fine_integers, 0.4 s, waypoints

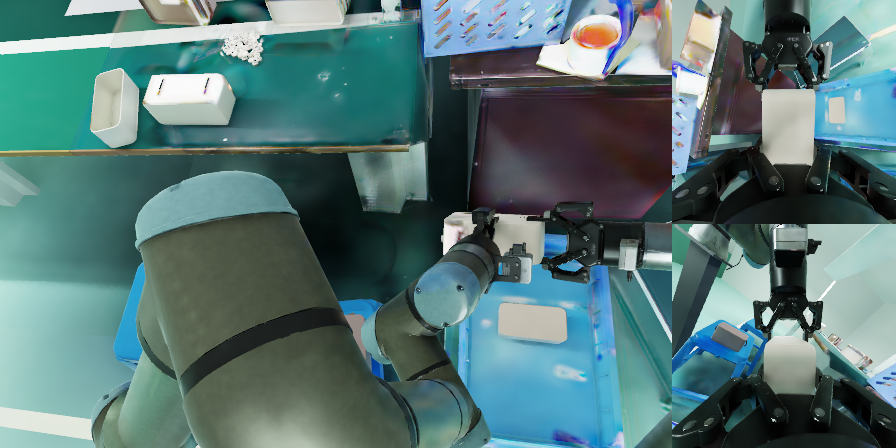R 501 -173 749, 17 96 -23, 81 0 59, 71. L 498 -106 754, 57 -29 -77, -80 1 -60, 71. Camera 157 -12 1584, 40 21 -89, 8 -98 -20
50063,-17325,74927,-11269,-18519,-15904,7085,49754,-10634,75434,-18356,20382,-9306,7078

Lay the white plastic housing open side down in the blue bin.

50073,-17314,74861,-11251,-18509,-15895,3062,49753,-10629,75418,-18351,20387,-9289,8724
